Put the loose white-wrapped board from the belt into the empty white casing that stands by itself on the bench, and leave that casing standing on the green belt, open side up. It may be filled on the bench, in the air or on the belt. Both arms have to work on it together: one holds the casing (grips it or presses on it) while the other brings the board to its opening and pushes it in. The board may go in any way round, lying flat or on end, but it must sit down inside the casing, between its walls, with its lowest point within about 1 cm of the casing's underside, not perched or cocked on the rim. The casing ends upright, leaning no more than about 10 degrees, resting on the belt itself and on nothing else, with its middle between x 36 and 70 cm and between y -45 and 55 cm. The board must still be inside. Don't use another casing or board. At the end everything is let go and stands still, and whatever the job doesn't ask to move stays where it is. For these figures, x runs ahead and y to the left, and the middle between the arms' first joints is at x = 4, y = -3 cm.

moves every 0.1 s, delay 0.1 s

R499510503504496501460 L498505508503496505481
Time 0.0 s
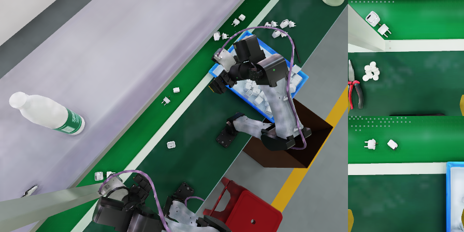C575 R540675340459586531564502577093 L455679235468590531565497576093

R498520505507491502460 L496510516505493509481
R500543504507487500478 L511525530508497511490
R500553501507484500500 L524532538510500512500
R494559504506480499500 L533538545513506511500
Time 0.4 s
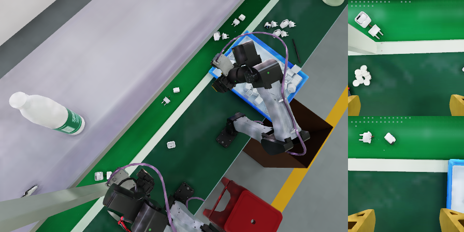C575 R541686340460587529560500580054 L460688242467588534568497574075

R487557509506477498500 L533537548516507511500
R476553516506472497500 L531535553519510511500
R468552519505469496500 L533533557522513510500
R458552522503465493500 L532530558525516509500
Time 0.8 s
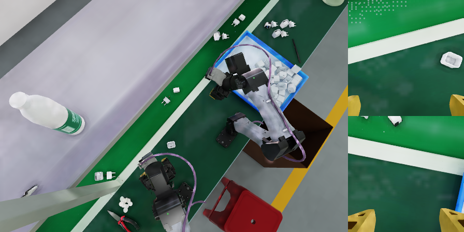C575 R540707341461589522543497590053 L478707256473584547584497555075

R452553522501463492500 L533528559527518508500
R447549525500464491500 L528530551524519507500
R445546527500466491500 L525532545521519507500
R446534530502472493500 L515529535517515506500
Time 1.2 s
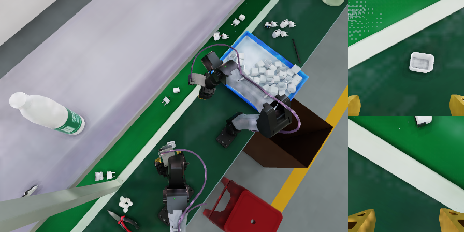C575 R526727346468595500509503600053 L490726268482577561595496532075

R446521535505477497500 L511526529513513505500
R457513530506485499500 L507517524510509503500
R467512522504490499500 L506514519506507502500
R479509513502494499500 L505506515505505501500
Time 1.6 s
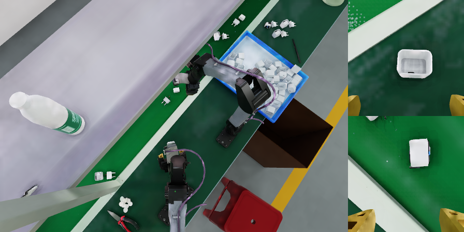C575 R510736354473596494487502599053 L492740272485574565597499523075

R486507508501496498500 L504502512504504500500
R492503505501497499500 L504498510504503500500
R495500503 L504496508505503499500
R496499502 L503495507505503500500
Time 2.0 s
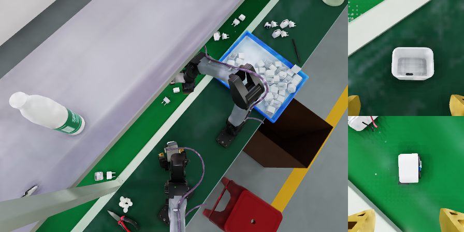C575 R507739356474596494485502599053 L493743273486575564598500521075

R497499501 L503495506504503500500
R497499501 L503494506504502500500
R497499501 L503494506504502499500
R498500501 L503495506503502499500
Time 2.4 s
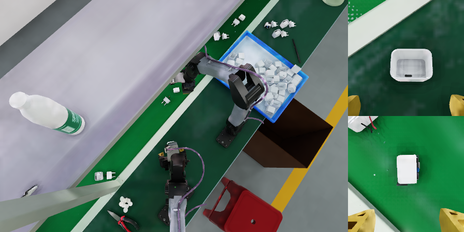C575 R506739357473596494485502599053 L493743273486574565598500521075

L502496504503502500500
L501497502
hold
hold
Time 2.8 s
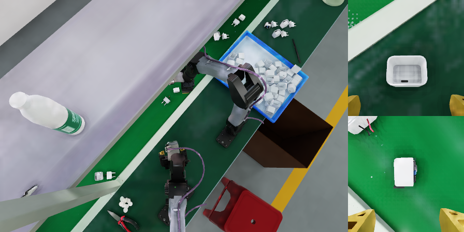C575 R506739357474596495483501599053 L494742275487573568598499519075

hold
hold
hold
R494510501501500501500 L500499514504500500500
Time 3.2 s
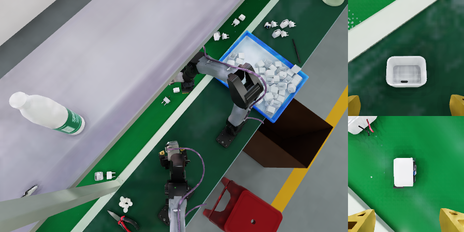C575 R505739357474596495483501599053 L494742275488572568598499519075

R488520504502500502500 L500497528509500500500
R489527501501500501500 L499507527506500500500
R493530498500501500500 L497518519500500500500
R499525496 L498516510498500500500
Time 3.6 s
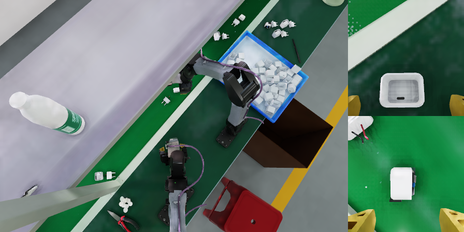C575 R503743358474596494481500598053 L494745279488571569598499518075

R503520494498502499500 L497510508499499500500
R503514496 L498505505
R503510496 L498503503
R504509496499503499495 L498502502500500500495
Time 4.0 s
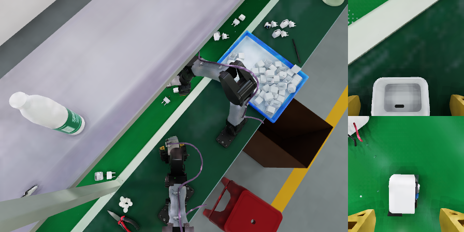C575 R502747357474596494480501598053 L493748281488572568598499518075

R504508496499503499495 L499503501499500500495
R505508495499503499490 L499503500498500500490
R505508495499503499490 L499504499498500499490
R504506496499502499490 L499503499498499499490
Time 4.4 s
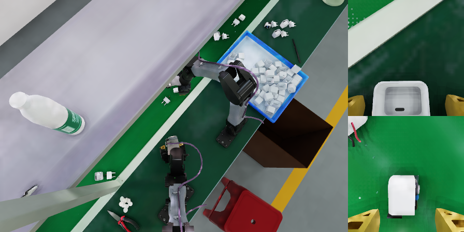C575 R502748357475597494481501598043 L493748282488572569598499518064

R501502499499501500490 L499502500499499500490
R499500501500501501490 L500501500499500500490
R500500500500500501490 L500500501500500500490
R500500500500500500490 L500499501500500500490
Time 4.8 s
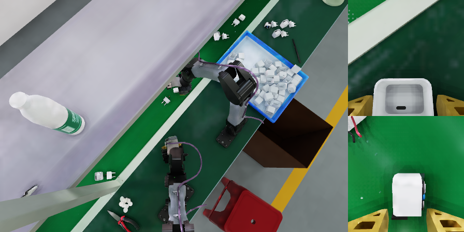C575 R503749356475597494482502598028 L493749281488573567598499518049

R501500499499500500490 L500499501500500500490
R501500499499500500490 L500498501500500500490
R501500499499500500495 L500498501500500500490
R501500499499500500495 L500499501500500500490
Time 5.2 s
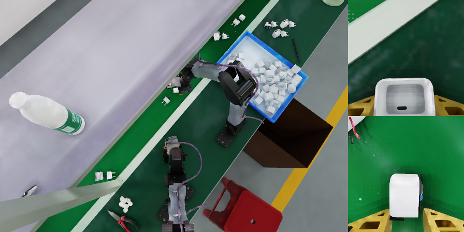C575 R503750356475597494482501598023 L493749281488573567598499518039

R501500499500500500495 L500499501500500500495
R500500500500500500505 L500499501500500500495
R500500500 L500498501500500500495
L500499501500500500505
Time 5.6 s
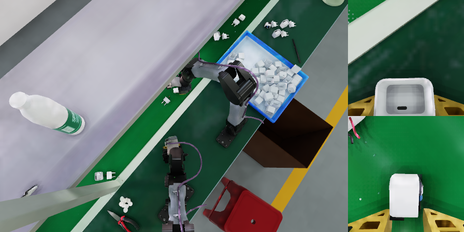C575 R503750356475597494482501598023 L493749281488573568598499518038

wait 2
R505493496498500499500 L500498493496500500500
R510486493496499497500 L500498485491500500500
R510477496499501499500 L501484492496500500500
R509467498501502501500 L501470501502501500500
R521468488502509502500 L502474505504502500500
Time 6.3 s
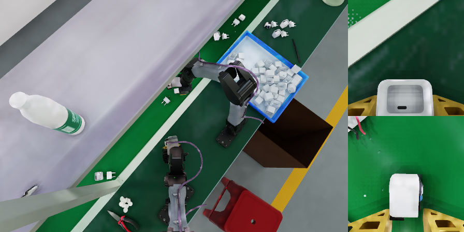C575 R504749355476597493482503598024 L493745281488574566598500518038

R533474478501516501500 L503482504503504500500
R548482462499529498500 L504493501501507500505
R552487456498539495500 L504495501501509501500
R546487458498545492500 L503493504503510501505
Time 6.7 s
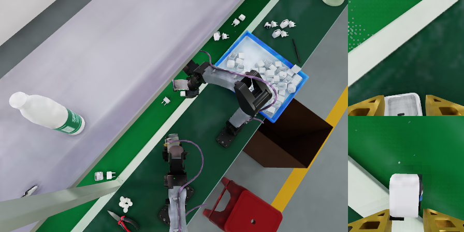C575 R515743347475597497499503600024 L494739283490571569599499515031

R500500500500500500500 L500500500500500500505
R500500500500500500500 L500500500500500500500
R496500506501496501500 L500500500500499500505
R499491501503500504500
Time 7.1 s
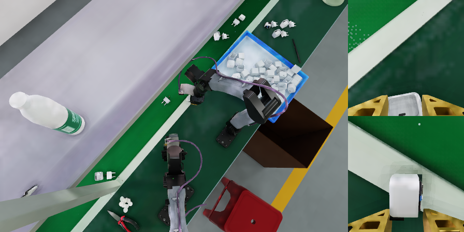C575 R521744340480598496514506599024 L493739283493572569599499512024

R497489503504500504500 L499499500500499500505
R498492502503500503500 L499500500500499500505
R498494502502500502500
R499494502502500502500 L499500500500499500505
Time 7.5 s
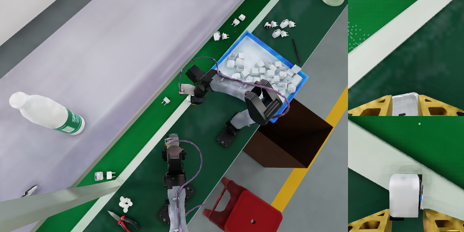C575 R521743340479598498514505599024 L493739283493572569599499512017

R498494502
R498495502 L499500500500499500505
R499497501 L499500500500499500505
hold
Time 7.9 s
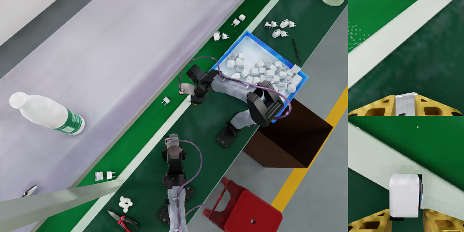C575 R521742340477597499514504599024 L493739283493572569599499512011

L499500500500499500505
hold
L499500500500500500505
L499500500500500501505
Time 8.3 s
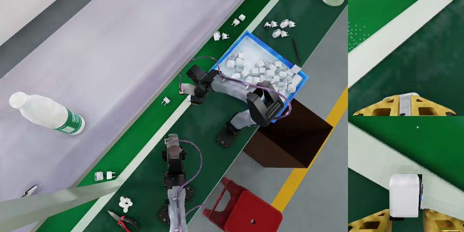C575 R521742340477597499514504599024 L493739283493572569599498512005

hold
L500500500500500501505
hold
hold
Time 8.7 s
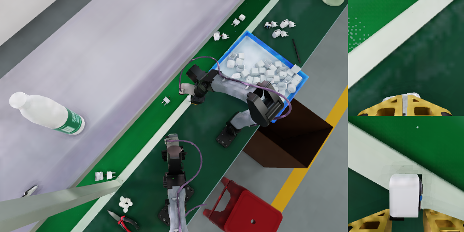C575 R521742340477597499514504599024 L493739283492572569599499512000

hold
hold
hold
L499504491497497500540
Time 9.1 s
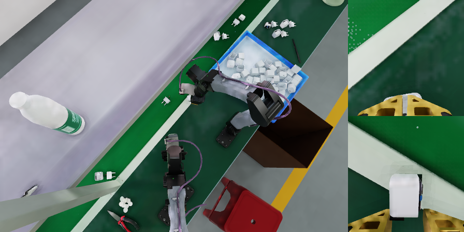C575 R521742340477597499514504599024 L493739283492572569599499513000

L496508482494494500540
L497506477495490500540
L499503475498488500535
L501503476500489499526
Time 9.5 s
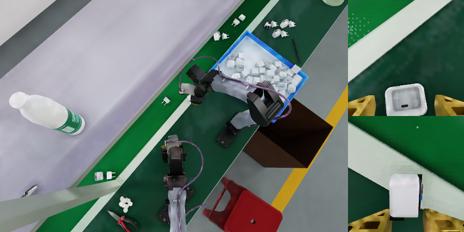C575 R521742340477597499514504599024 L493739281489573568599500517056

L500508476499488499509
L498514477497489499500
L498516479496491500500
L496516482496493500500
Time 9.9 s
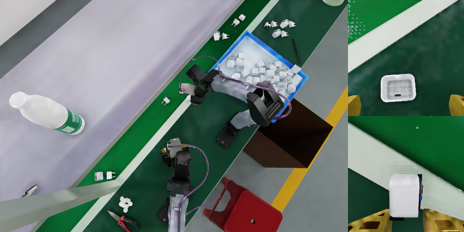C575 R520741341477597499514504599024 L496737277484570569597499524074

L496515484497494500500
L496514486497495500500
L496513488497497500500
L495512489497497500500
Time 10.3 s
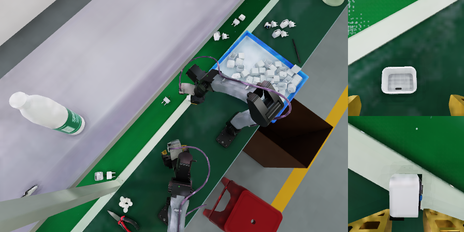C575 R520741341477597499514504599024 L496738276482570569596498527074

L496512489497498500500
L496512489497498500500
L496510491497498501500
L497506495
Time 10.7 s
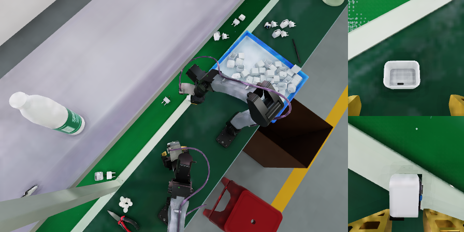C575 R520741341477597499514504599024 L495739274481571568596498528074

L498503498
hold
hold
hold
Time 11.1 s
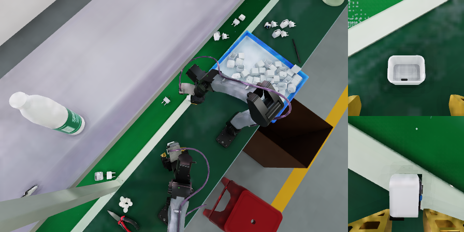C575 R520741341477597499514504599024 L495740273480572566596499529074

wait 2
L500501515505501499500
L500502531510502498500
L499511531507503499500
L499516527503504499500
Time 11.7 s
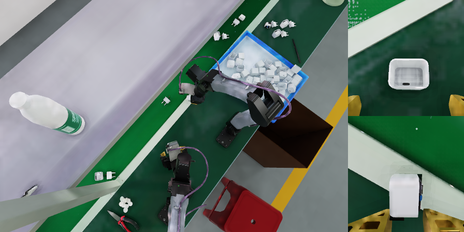C575 R520741341477597499514504599024 L493744275478572566595500531074

L503509521503505498500
L505502519504505498500
L506498515505505498500
L506498511504505498500
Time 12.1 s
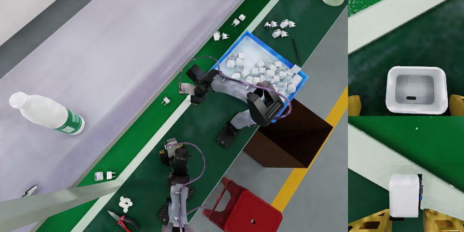C575 R520741341477597499514504599024 L492750278477574563595502532074

L506498508503505498495
L507498507502505498495
L507498507502504498490
L506498507502504498490
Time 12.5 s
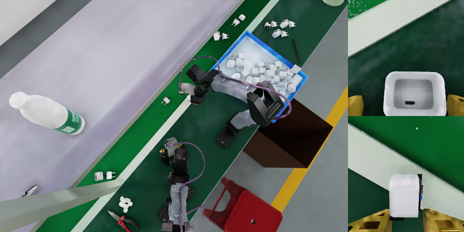C575 R520741341477597499514504599024 L492750279478574564595502531068

L505498506502504498490
L504498504502503498490
L503497503501502499490
L502498502501501500490
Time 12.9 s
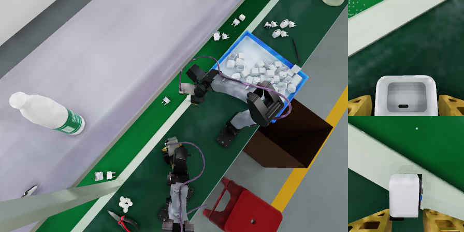C575 R520741341477597499514504599024 L493750280481573565596499528050

L500499501501500500490
L500498501501500500490
L500499501500500500490
L500500500500500500490
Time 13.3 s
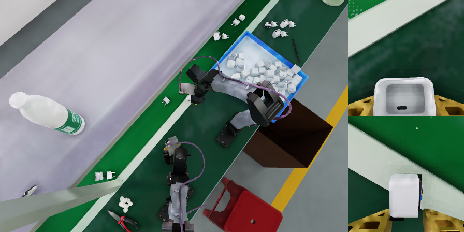C575 R520741341477597499514504599024 L493749280482573566596499528039

L500500500500500500490
L500499500500500500495
L500499500500500500495
L500499500500500500495
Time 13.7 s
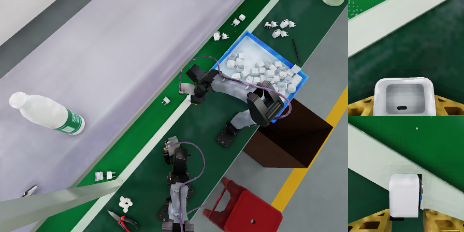C575 R520741341477597499514504599024 L493749280482573566596499528038

L500499500500499500505
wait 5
R502497498499500499500 L498499492495499501500
R505494495498500498500 L497498485491499501500
R506490496498503498500 L499483493495500501500
R506488496499506499500 L501470504501501500500
